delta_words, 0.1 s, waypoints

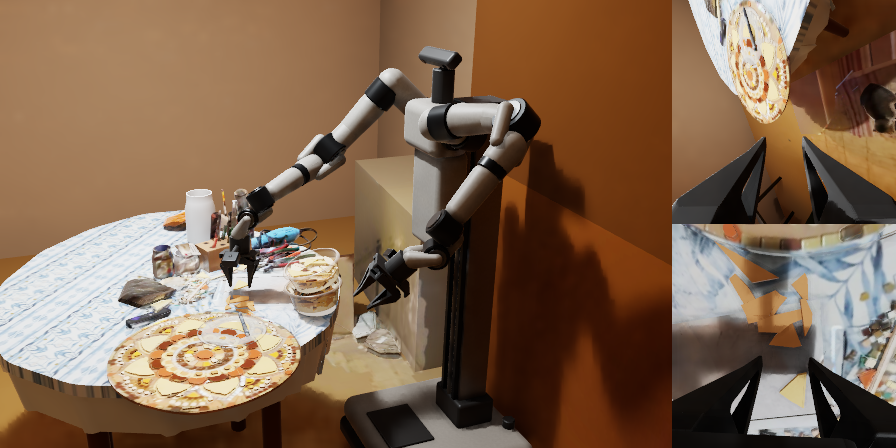R -269 831 1789, -1 99 -16, -99 1 14, 51. L 63 689 1404, -70 71 6, 71 70 -6, 40. Camera 870, 0 34 94, 100 0 0

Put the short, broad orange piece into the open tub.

R left 1 down 5 near 3 tipaway 0 open 2 L right 0 tipaway 0 open 1
